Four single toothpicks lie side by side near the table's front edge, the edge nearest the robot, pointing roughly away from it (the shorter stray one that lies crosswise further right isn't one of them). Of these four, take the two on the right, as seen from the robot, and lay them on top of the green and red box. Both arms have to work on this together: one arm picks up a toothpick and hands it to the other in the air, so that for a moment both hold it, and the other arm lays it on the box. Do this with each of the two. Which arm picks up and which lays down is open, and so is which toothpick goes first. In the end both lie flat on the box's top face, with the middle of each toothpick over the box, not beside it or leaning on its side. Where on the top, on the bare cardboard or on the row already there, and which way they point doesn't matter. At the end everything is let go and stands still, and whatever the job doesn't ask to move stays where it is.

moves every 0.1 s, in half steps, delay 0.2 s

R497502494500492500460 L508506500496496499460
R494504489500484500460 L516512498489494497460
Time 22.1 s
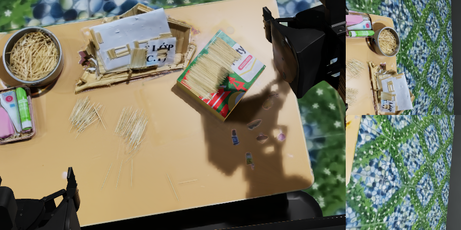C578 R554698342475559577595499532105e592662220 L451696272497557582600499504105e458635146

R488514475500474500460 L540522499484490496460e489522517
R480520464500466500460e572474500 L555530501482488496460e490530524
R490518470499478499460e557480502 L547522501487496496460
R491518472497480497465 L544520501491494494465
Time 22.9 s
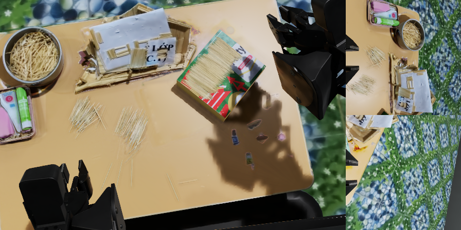C578 R547702333452558566580500559018e607656220 L465707270490572569599497517019e459642152

R481518465500478500500 L551536494489492497500e512524525
R481522459499476499500 L564544492484492496500e513528532
R488518469499484499500 L544528498490498496500
R488516472500484500500 L542528497490496496500
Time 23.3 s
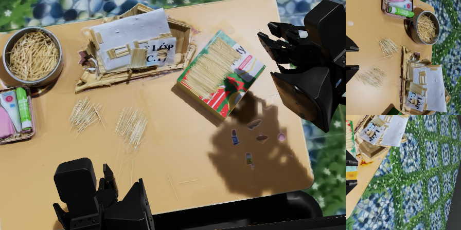C578 R543705327443558558571500570017e611654220 L475714269488577563597497522018e462646157

R482518463500478500500 L548538494487492499500e517522528
R481522459499474499500 L562546491484492496500e516524535
R488516472499484499500 L541530498491496497500
R488516475500484497500 L540528497491494497500
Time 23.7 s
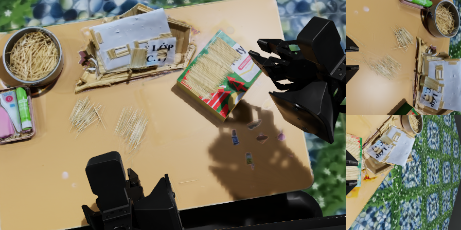C578 R539707320435558549560500580017e615652220 L485721268487583555596497527018e466650162

R481516465500476500500 L548538491489492497500e517518528
R480520461500474500500 L559546488484492496500e516520535
R490514476501484499500 L537532494490496499500
R488514475499482499500 L535528495491494497500
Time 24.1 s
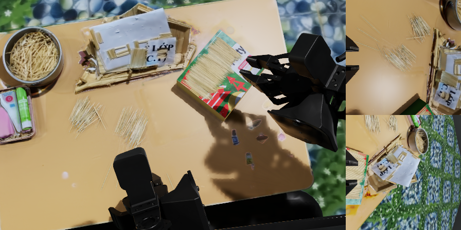C578 R536710313428558539547500588017e617650222 L494728266486587547594498533018e470653167

R484514468499478499500 L535534490489492497500e508514530
R484516471500480500500 L539534488487494496500e496518533
R488512478500484500500 L524526493490496499500
R493510485501484499500 L517522494
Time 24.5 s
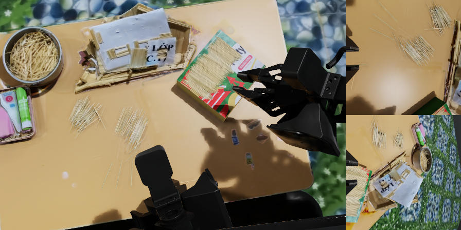C578 R532713307424558528535500594017e618650224 L501735264485591539593499538018e472656172

R494508486501482499500 L515520493e482510516
R496508487500484500500 L514518491497500500500e472512517
R496506490500488500500 L510514496
R496506493500490500500 L510510498
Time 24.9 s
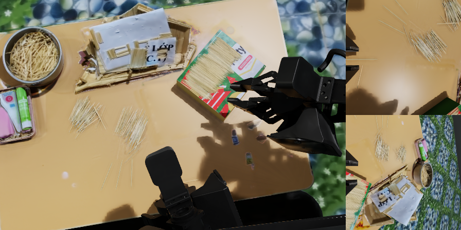C578 R530715303421558519523500597017e618649227 L505739262485592535592500540018e471658175

R497504494500490500500 L507510496499498499500
R498504493501488499500 L507510496e469510517
R498504493501486499500 L506510494e459512522
R497506494499488499500 L501510496
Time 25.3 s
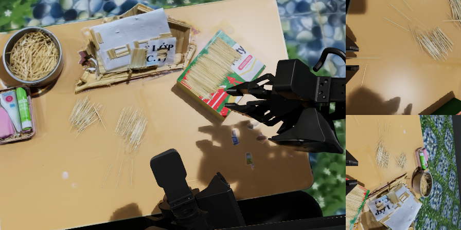C578 R529716301419557512515500599017e618650229 L507742261485593534592500540018e470659177

R500504500 L504504496
Le492502506
Le492502506
hold
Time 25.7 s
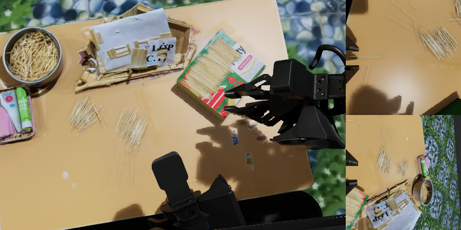C578 R529716300419558507509501600017e618650231 L507743260485593534592500540018e465660179

hold
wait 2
L497506503
L497510506
L497508506
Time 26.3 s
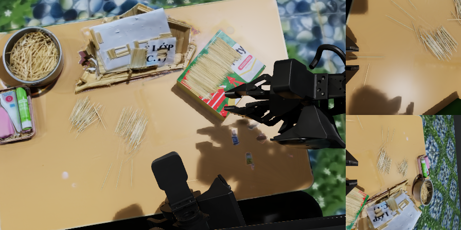C578 R529716300419558507509501600017e618650231 L507743261485593534592500540018e464660180

L497508506e471508524
L497510506e466510529
L496510507
L500510503
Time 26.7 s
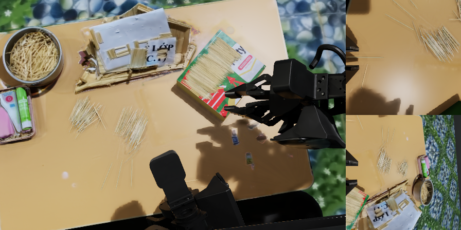C578 R529716300419558507509501600017e618650231 L506745261485593534591500541018e462661183

L499512504500498500500
L500510503e482506521
L501506504e478506523
L500508503
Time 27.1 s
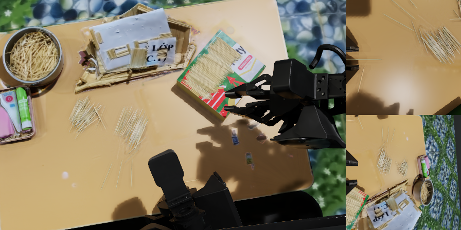C578 R529716300419558507509501600017e618650231 L506747262485593534591500541018e460662185

L501506499
L501506499
L503504500e486502514
L501504501e482504519
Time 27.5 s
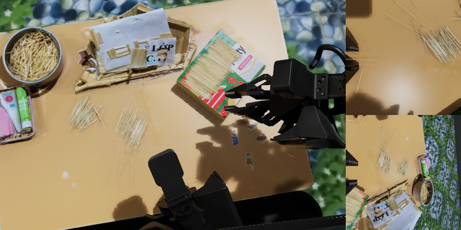C578 R529716300419558507509501600017e618650231 L506749262485593534591500541018e457663188

L500504503
L503506500
L500500500
hold
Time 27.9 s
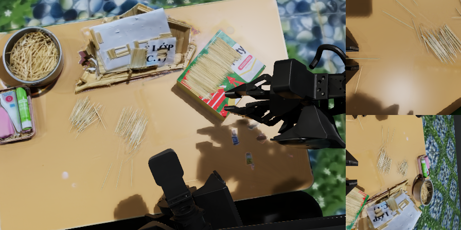C578 R529716300419558507509501600017e618650231 L506749263485593534591500541018e455663190

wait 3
L500502500
L500504500
L500504500500500500482
L500502500500500500482
L501502499500500500491
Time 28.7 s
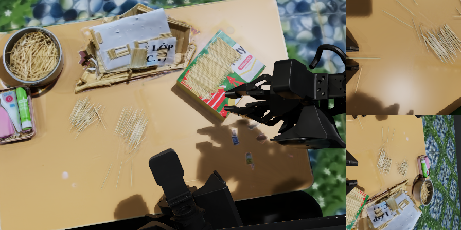C578 R529716300419558507509501600017e618650231 L506749263485593534591500541014e455663190

hold
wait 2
R500500497501498501500 L503498500500504500500
R499502496501496501500 L503494500500510500500
R498508490500490500500 L503486503500524500500e458498520
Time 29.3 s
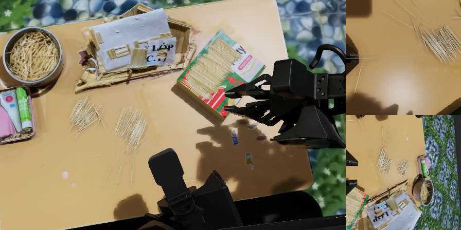C578 R529716300419558507508500600017e618650231 L506749263485593534591500541000e455663191

R496508485500486500500 L504480507501532499500e447498529
R493512482500486500500 L506472514503536500500
R491514477500484500500 L512468514501538499500
R490516476500484500500 L512468520503538497500
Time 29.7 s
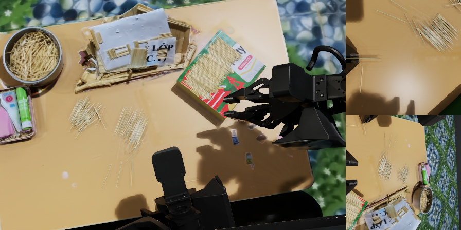C578 R528718297418558501501500600017e617650233 L505747263490593536597501524000e448663195

R487514476501484501500 L509468523501536499500
R487514476501484501500 L510470524501536499500
R487516476499484501500 L512472528503538500500
R486516478499484501500 L509474525503538500500
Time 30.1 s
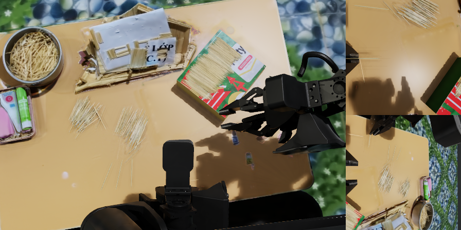C578 R527721292419558491489500599017e616650235 L507741266501593537600500497000e440662202

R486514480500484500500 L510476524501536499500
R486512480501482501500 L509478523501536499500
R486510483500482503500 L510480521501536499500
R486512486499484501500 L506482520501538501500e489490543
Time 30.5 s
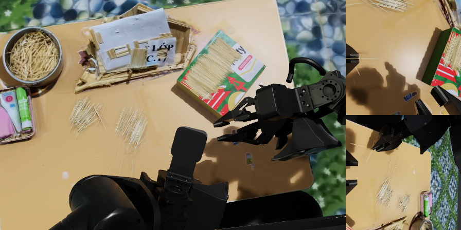C578 R525724287421558481477500597017e613652238 L509737270511593535595500470000e435660211

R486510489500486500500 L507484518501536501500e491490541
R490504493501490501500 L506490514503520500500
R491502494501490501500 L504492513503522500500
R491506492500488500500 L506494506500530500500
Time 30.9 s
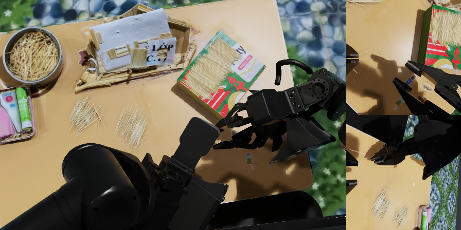C578 R523726285423558472466501594017e610653241 L510734273520593532585500447000e432658220

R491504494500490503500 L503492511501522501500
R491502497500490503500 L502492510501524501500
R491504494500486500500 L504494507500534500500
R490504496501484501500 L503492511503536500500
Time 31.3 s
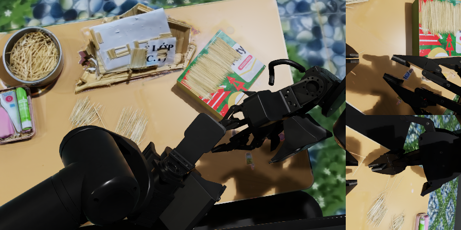C578 R522728283425558467459500591017e607654244 L511733275525593528575500434000e430655227

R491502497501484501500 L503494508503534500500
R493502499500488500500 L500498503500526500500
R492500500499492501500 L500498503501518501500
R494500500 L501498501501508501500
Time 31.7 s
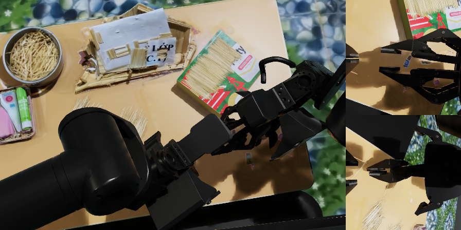C578 R522728282429558459450500587017e604654248 L511732276531593521557499418000e428650235

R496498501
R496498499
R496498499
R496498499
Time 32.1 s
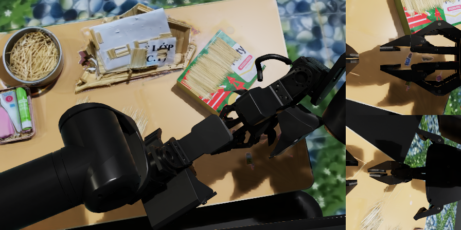C578 R521729282430558457448501585017e602654249 L511732276531593520553500415000e427649238

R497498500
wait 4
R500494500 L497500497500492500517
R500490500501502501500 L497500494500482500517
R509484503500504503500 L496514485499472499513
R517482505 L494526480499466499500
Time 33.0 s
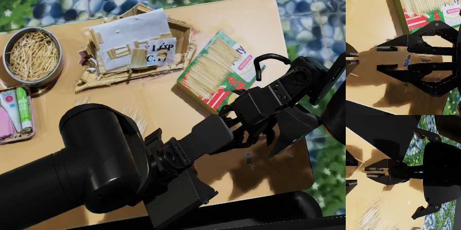C578 R520728282430557457448500585017e602654249 L511731276531593522556501417008e427650236

R524484510499504501500 L491534477497462500500
R527486510 L493536479497462500500
R530494509499504501500 L494534483499464499500
R524496510 L494532486499468499500
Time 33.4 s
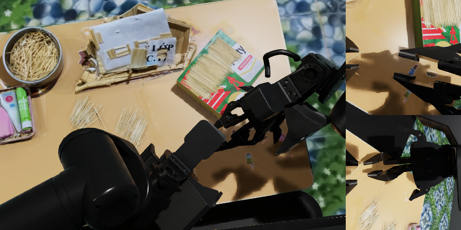C578 R523724283428555458450500586017e605653248 L510736273524593529574501433016e429655226

R520500505 L496522490499476499500
R517500505499502501500 L498518493499478499500
R517502505 L499516496499478499500
R516504507499504501500 L497518494497478500500e522514466
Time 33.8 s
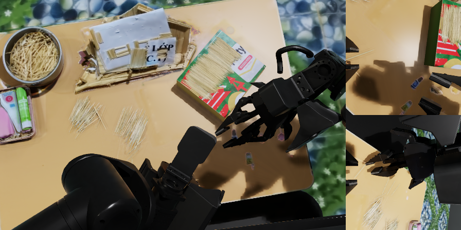C578 R527723285426554459451500587017e607652248 L509741271519592533586501450016e432658218

R511500505 L496514496497484500500e518510473
R511500505 L497512497499478499500
R513502504499502501500 L494514500500468500500
R511502503 L500512494500478500500
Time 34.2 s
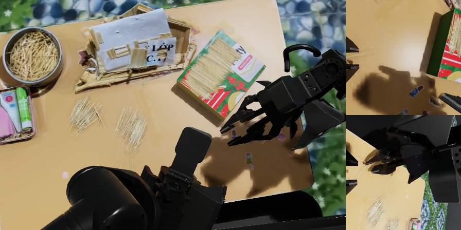C578 R529723286425552459452500588017e607652248 L509743271514593535593500462016e436660212

R509502503 L498510493497484500500
R506500503500502500500 L494506500499480501500
R506502503 L497504500500486500500
R504502501 L499504496
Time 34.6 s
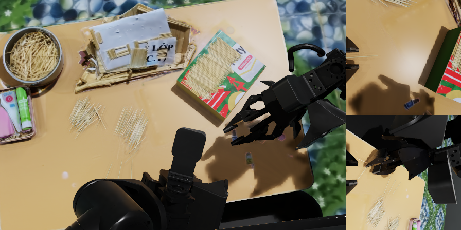C578 R530723286424551460453500588017e608652248 L509745271508593537598500478016e440662208

R504502501 L497504497
L497504500
L497502500
hold
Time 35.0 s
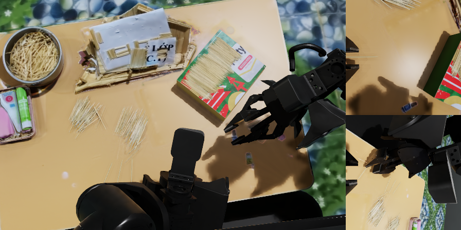C578 R530723286424551460453500588017e608652248 L509745271507593537598500482016e441662207

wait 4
L499504504
L500508508500498500500
L499508507
L500508508500498500500
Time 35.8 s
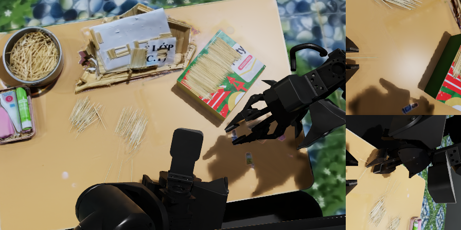C578 R531723286424552460453500589017e608652248 L509746271507593537598500482016e441662207

L500510508500496500500
L499508507
L500506503
L499508501
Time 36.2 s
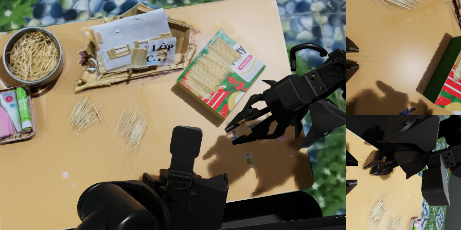C578 R531723286424552460453500589017e608652248 L509748272506593537599500484016e443663207

L501506501
L501506501
L501506501
L500506500
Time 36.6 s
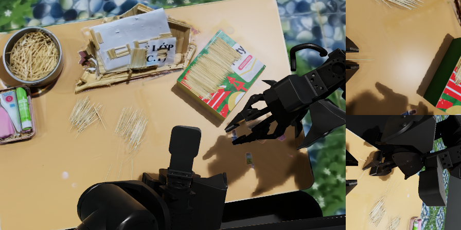C578 R531723286424552460453500589017e608652248 L508749272506593537599500485016e443663207

L500500500
hold
hold
hold
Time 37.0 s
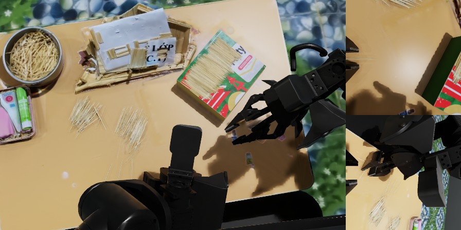C578 R531723286424552460453500589017e608652248 L509749273506593537599500485016e443663208

hold
L501502501
L501504501
L500502500501500499484
L499502499501500499484
L497502497500500500492
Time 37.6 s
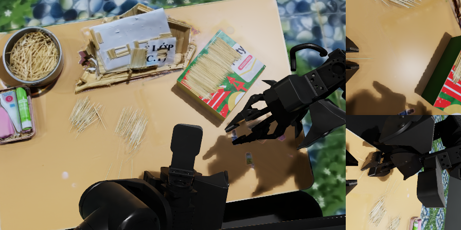C578 R531723286424552460453500589017e608652248 L509749273506593537599500485012e444663208

hold
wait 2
R496500499 L500496497500508500500
R494502497 L499490499500514500500
R484504493 L501476504500526500500
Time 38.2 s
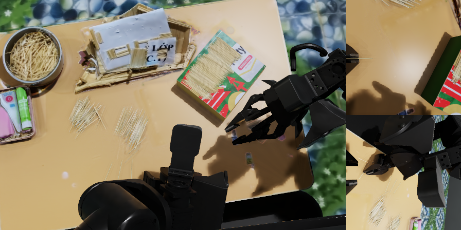C578 R531723286424552460454500589017e608652248 L509749273507592537599499484000e443663208

R477506489 L504464510500532500500
R470506485 L506460514503534500500
R470508485 L507460513503536500500
R470508485 L507460513501536499500
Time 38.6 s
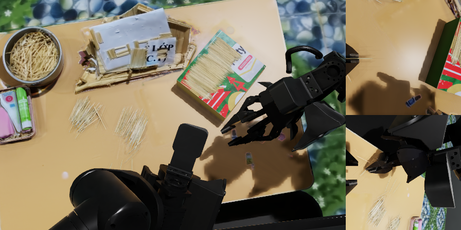C578 R528725285424552461454500589017e607653247 L509745272513593535594500465000e438661213

R473508485499496501500 L507460515501534499500
R483504489 L502474513503520500500
R484504493 L503478511503520500500
R484506493 L506480506500526500500
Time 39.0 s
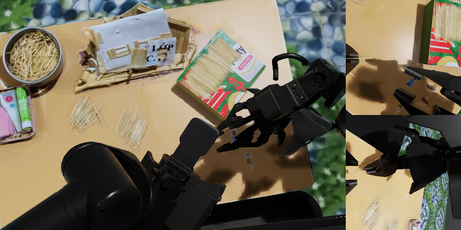C578 R524726283424551460453500588017e604654247 L510738274521593531583500444000e433658221

R484504493 L503480514503520500500
R489504495 L503484511503520500500
R489504495 L503486506500524500500
R489504495 L502484510501522501500
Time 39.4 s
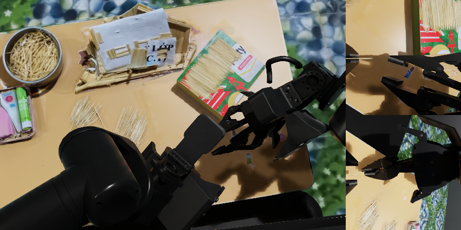C578 R522727282424551459453500588017e603655247 L511735275526593527573499432000e430655227

R489504495 L502486510501526501500
R489504495 L502486507501534501500
R490502496 L499488510503528500500
R491500497500498500500 L499492507503522500500e493484521
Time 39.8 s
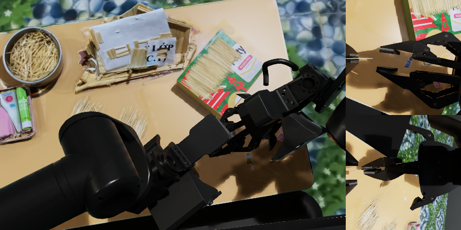C578 R520728281424551459453500588017e602655247 L512733275531593521559499419000e428652233

R493500499 L501496504501512501500
R494500500 L503496503
L506496503
L503496503
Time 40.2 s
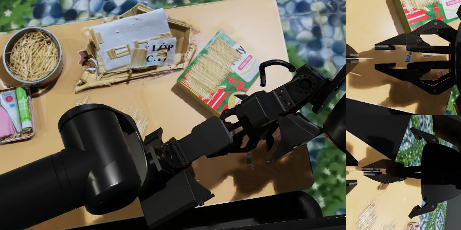C578 R520729281425551459452500588017e601655247 L511732276532593518548500412000e427649237

R497498497 L503498503
L503498503
hold
hold
